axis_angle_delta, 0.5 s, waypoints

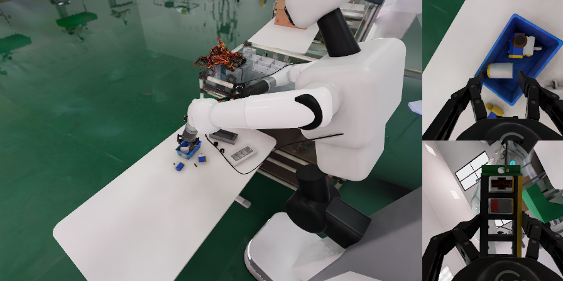R 403 39 400, 11 99 -2, -53 4 -85, 64. L 589 200 80, 42 -6 -90, -65 -71 -25, 57. Camera -136 689 997, 50 -49 -71, -69 -72 0

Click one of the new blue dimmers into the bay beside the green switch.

right gripper: 4.8
left position: -6.1 0.0 0.8; rotation: -0.98 -0.17 0.12 10.8; gripper: 6.4
